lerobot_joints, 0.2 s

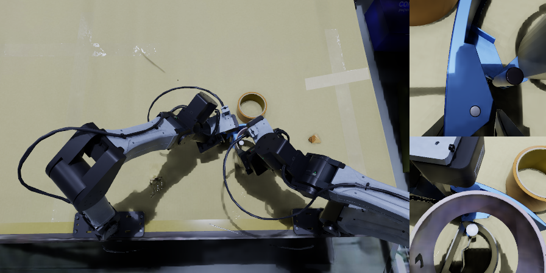R joints 57 60 33 -21 16 17, 199 -93 110, 59 38 -72, 55 -83 1, 81. L joints -45 103 54 -12 16 22, 252 -9 25, 15 -53 -83, -95 -31 3, 31. Camera -49 26 892, 33 1 -94, -1 -100 -2
{"right_j1.pos": 56.6, "right_j2.pos": 60.4, "right_j3.pos": 33.1, "right_j4.pos": -21.1, "right_j5.pos": 16.1, "right_j6.pos": 16.7, "right_grip.pos": 82, "left_j1.pos": -45.2, "left_j2.pos": 102.6, "left_j3.pos": 54.3, "left_j4.pos": -11.5, "left_j5.pos": 15.5, "left_j6.pos": 22.1, "left_grip.pos": 31}

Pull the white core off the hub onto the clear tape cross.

{"right_j1.pos": 50.4, "right_j2.pos": 53.1, "right_j3.pos": 32.6, "right_j4.pos": -27.3, "right_j5.pos": 14.9, "right_j6.pos": 15.3, "right_grip.pos": 41, "left_j1.pos": -45.1, "left_j2.pos": 101.3, "left_j3.pos": 55.0, "left_j4.pos": -10.8, "left_j5.pos": 15.8, "left_j6.pos": 22.2, "left_grip.pos": 40}
